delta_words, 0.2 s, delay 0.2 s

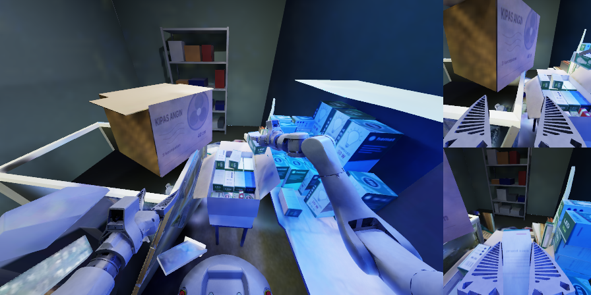R 219 406 675, -16 45 88, 98 0 18, 64. L -233 430 300, 0 35 94, 100 2 -1, 119. Base. Camera 716, 0 58 81, 100 0 0

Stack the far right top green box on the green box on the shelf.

R right 21 up 19 near 38 ccw 1 close 3 L right 0
